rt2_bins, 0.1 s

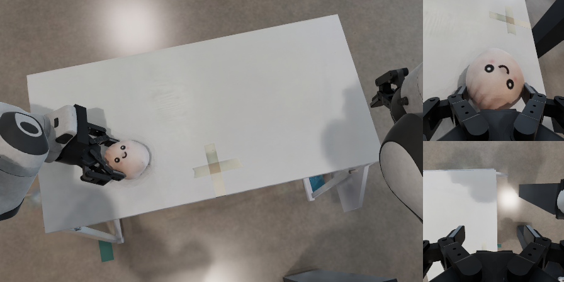R 334 -252 321, 2 2 -100, -100 2 -2, 85. L 452 227 37, -22 -64 -73, -96 -1 30, 73. Camera 201 65 1002, 25 -5 -97, -22 -98 0

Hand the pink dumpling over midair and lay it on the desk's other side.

0 134 138 122 135 131 127 0 128 126 137 128 128 128 158
